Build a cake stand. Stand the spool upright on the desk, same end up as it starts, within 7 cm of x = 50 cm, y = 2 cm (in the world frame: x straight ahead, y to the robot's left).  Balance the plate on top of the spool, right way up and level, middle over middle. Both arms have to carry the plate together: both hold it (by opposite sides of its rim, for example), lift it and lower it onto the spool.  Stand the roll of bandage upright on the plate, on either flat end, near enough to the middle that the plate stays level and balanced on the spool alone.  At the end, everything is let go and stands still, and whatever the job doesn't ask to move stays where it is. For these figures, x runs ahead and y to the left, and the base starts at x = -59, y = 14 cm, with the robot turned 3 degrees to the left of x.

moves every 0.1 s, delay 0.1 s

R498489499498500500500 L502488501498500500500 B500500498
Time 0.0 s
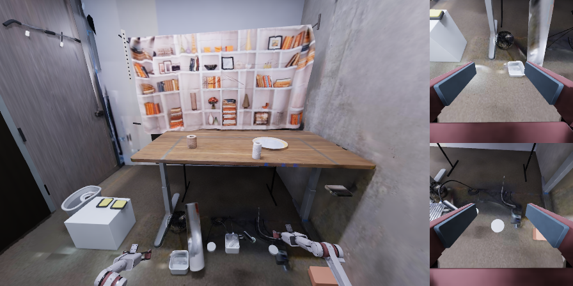C521 R602699408498567574600499503078e610659262 L407712389499569573600501500079e400661243 E500521

R499479497496500499500 L502475503496500500500
R497463499495500499500 L506459506495500500500
R496455498493501499500 L507449507494500500500
R495449500493501500500 L509443510494500500500
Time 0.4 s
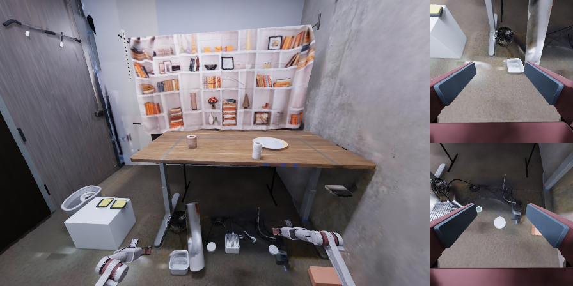C521 R600690406498573568600499503078e609657268 L409702388499575566600501500079e400661250 E500521

R495449500493500500500 L508443509493500500500
R496449500493501499500 L508443509493500500500
R495450500493501499500 L508443509493500500500
R494450500493500499500 L509442509494500500500
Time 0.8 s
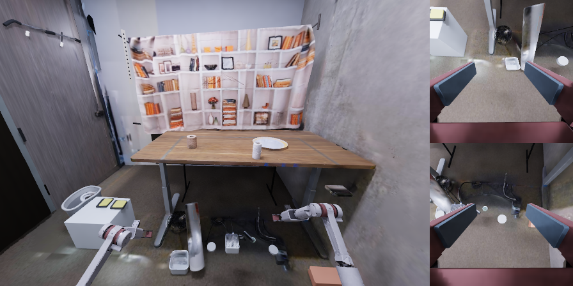C521 R597669405498581558600500502078e607651285 L412680390499583556600501500079e401657270 E500521

R495450500493501500500 L508442510494500500500
R495450500493501500500 L508443509493500499500
R495450500493500499500 L509443509493500499500
R495450499493501499500 L509443509493500500500
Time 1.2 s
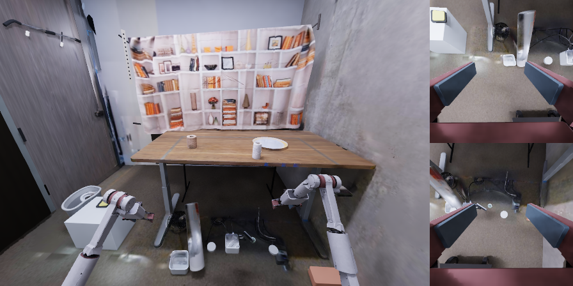C521 R593648404498588548600501502078e604638304 L416657392500589546600501499079e405646293 E500521

R495450500492501500500 L508443508494500500500
R495451500492501500500 L508443508494499500500e518455548
R495450500493501499500 L509444508493499500500e518451545
R496459499494501499500 L508453507494500499500
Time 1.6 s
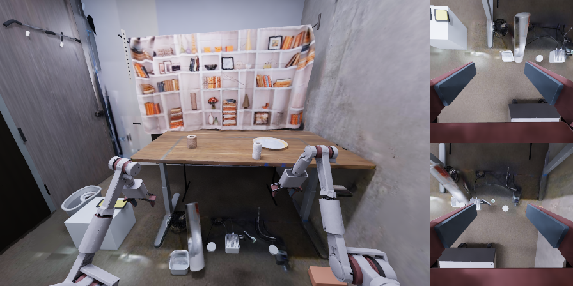C521 R590627403498593536600501502078e601621321 L420635394499594535600501500079e410629314 E500521

R498468500496500500500 L505461506496500499500
R499474500496500500500 L504467504496500500500
R499475500496501499500e491474513 L504470504496500500500
R499478500496501499500e460477508 L503473504497499500500
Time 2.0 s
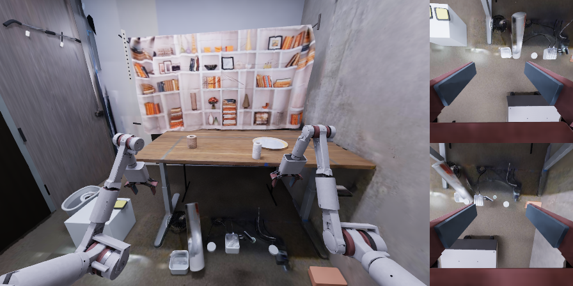C521 R588614402499596528600501501078e598607329 L423620395500596527600501499079e414614325 E500521

R498480499497500500500 L503475503497499500500
R492483498497500502500 L503478502497500500500
R499481499497501500500 L503476502497500500500
R499480499497500500500 L503476503e495469503
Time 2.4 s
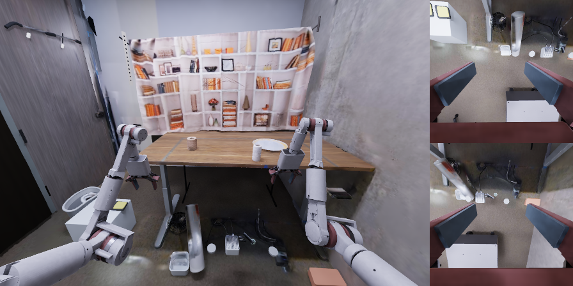C520 R580608400499597524600501500078e579599329 L419613396499597522600501499079e410605329 E500521

R499479499497500500500 L503474503499500499500e494469503
R500477499 L501472503
R499475500 L503470503
R499474500 L504470503
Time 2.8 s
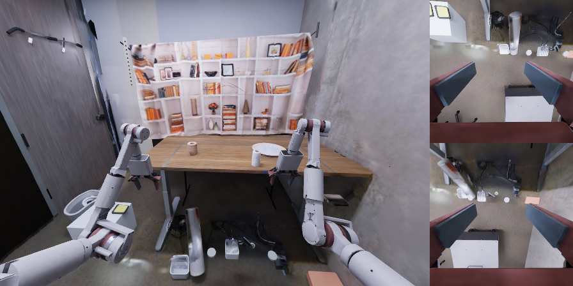C521 R577610398499598522600501501078e575599327 L419614394500598520600500499079e408604327 E500521

R500474500 L503470503
R500475500 L503470503
R499475500 L504470503
R499474499 L504470503
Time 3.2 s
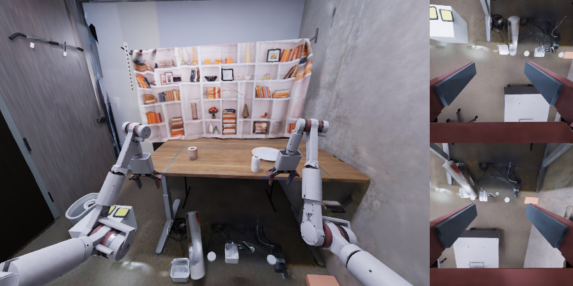C521 R576612399499598522600501501078e574601328 L421615398501598520600500499079e409605331 E500521

R500475499 L503470503e495468503
R500475500 L503470503e494468503
R500475500 L502470503
R499475499 L503471503
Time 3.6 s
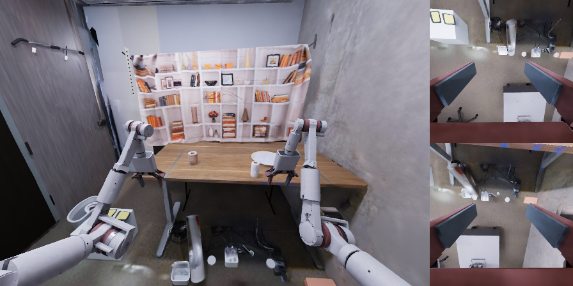C520 R576611398499598521600501501078e575600327 L425613396501598520600499499079e411603329 E500521

R499475499 L504471503
R501485500 L502481502
R503495501 L500492501
R504500501 L499497501
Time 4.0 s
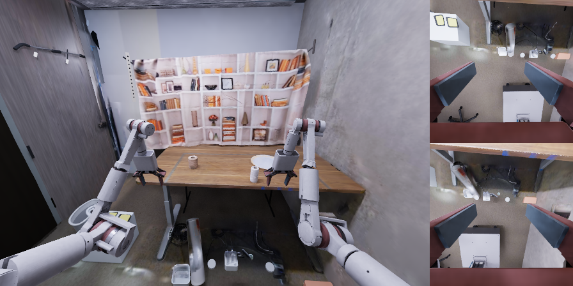C520 R574611397499598521600501502078e573600326 L426611396500598521600500500079e411601328 E500521

R504501500 L499499501
R504501500 L499498501
R502501500
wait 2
B504497500
B508494500
B512491499
B515489499
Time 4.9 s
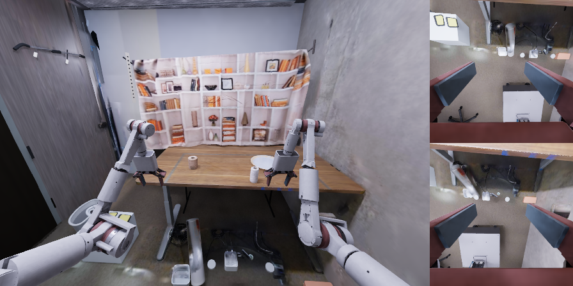C521 R576610396499598521600501501078e575599325 L427611396501598521600500499079e413601328 E500521

B516488499
B516488499
B516488499
B516488499
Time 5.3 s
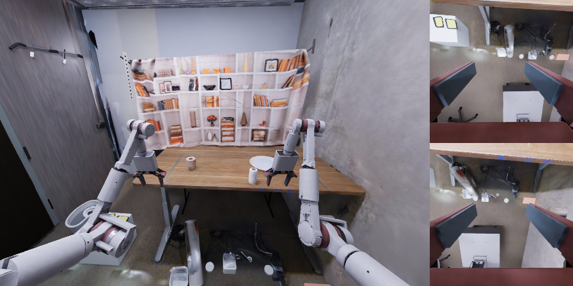C521 R579610401499598521600501501078e578598331 L431610401501598521600500499079e416600333 E500521

B516488499
B515488499
B515488499
B515488499
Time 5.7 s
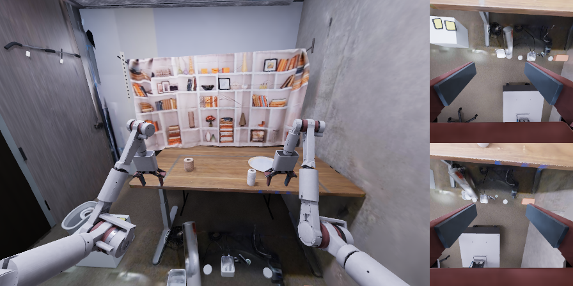C521 R575611398499598521600501501078e574600327 L427612398501598521600500499079e412601330 E500521

B516488498
B516488499
B516488499
B516488499
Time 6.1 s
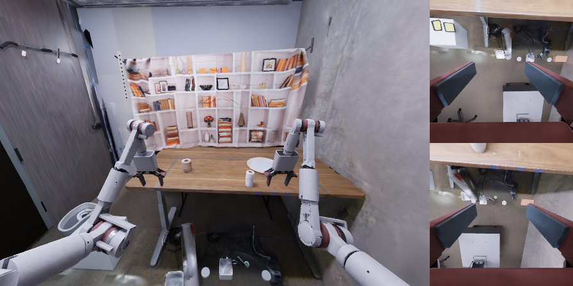C521 R576612398499598521600501500078e574600328 L427612400501598521600500498079e412602332 E500521

B516488499
B516488498
B516488498
B516488499
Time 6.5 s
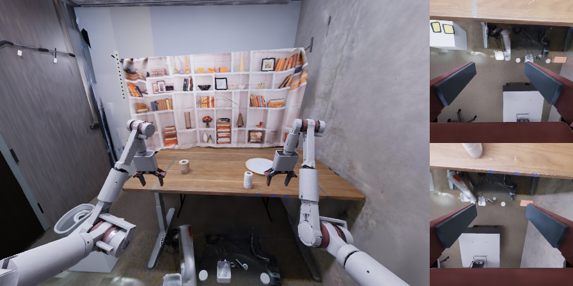C520 R576612399499598521600501501078e575601328 L427613399501598521600500499079e412602331 E500521

B516488499
B516488499
B516488499
B516488499
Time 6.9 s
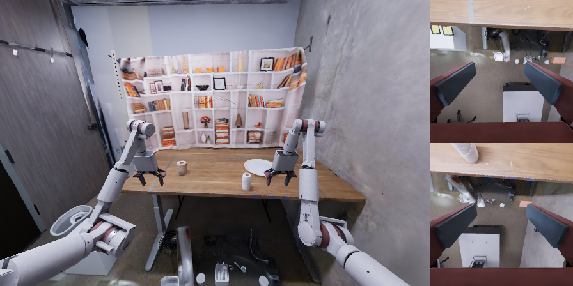C520 R576611396499598521600501502078e575600325 L427612395500598521600500500079e413601327 E500521

B516488499
B516488498
B516488499
B515488499
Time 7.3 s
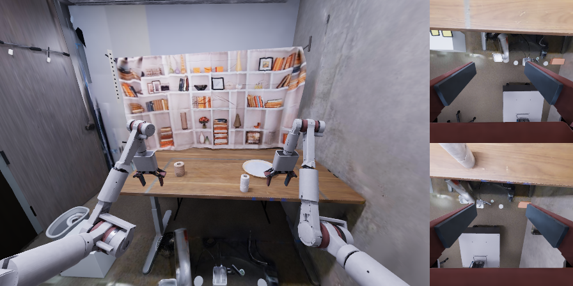C521 R576614397499598521600501501078e574603327 L427615397501598521600500499079e412604329 E500521

B515488499
B515488499
B516489498
B516489498
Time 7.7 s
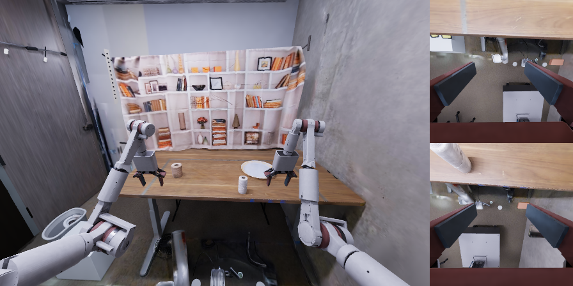C521 R574609399499598521600501501078e572598329 L425610400501598521600500499079e410599332 E500521

B516488499
B516488499
B516488499
B516488499
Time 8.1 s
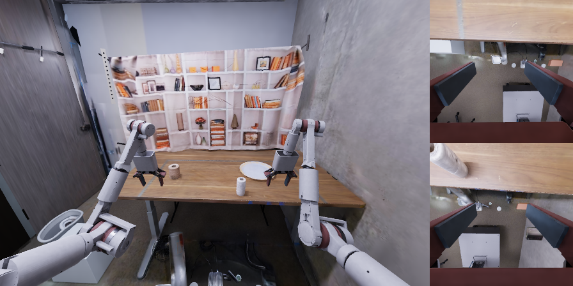C521 R575613397499598521600501501078e573602327 L426614398501598521600500499079e411603330 E500521

B516488499
B516488499
B516488499
B516488498
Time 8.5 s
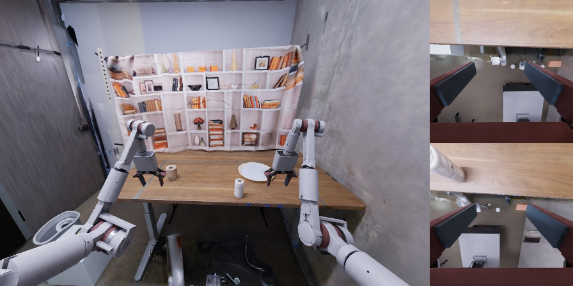C519 R574607399499598521600501500078e572596329 L425608401501598521600500498079e410597333 E500521

B516488498
B516488499
B516488499
B516488499
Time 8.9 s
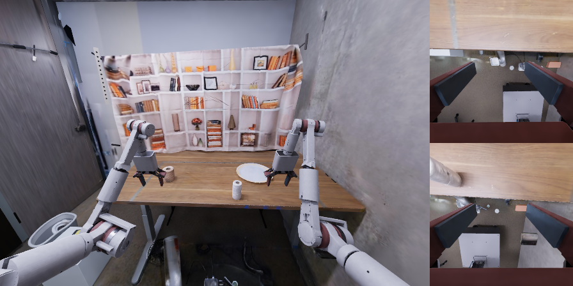C520 R575612399499598521600501502078e575601329 L426613398500598521600500500079e412602329 E500521

B515488499
B515488499
B515488498
B516488498
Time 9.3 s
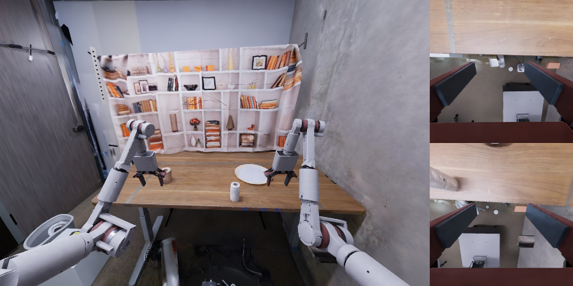C521 R575610397499598521600501501078e573598327 L426610397501598521600500499079e411600329 E500521

B516488499
B516488499
B516488499
B516488499
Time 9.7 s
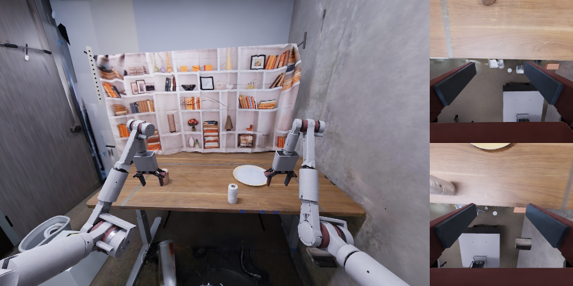C520 R575614399499598521600501501078e574603329 L427615400501598521600500499079e412604332 E500521

B516488499
B516488499
B516488498
B516488498
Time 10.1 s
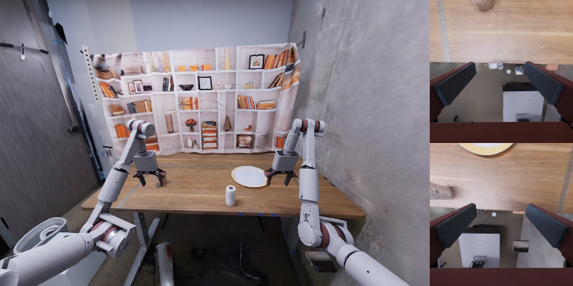C521 R576612398499598521600501500078e574601328 L427613400501598521600500498079e412602332 E500521

B516489499
B516489499
B516489499
B516488499
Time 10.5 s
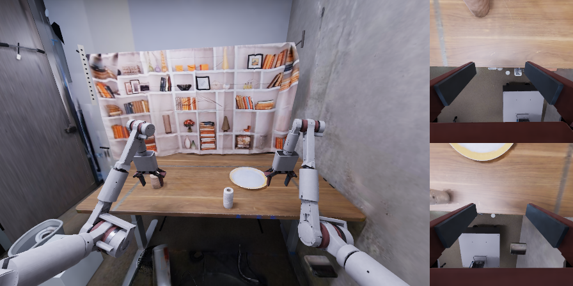C521 R573612398499598521600501502078e572601328 L424613397500598521600500500079e410602329 E500521

B516488498
B515488498
B515488499
B515488499
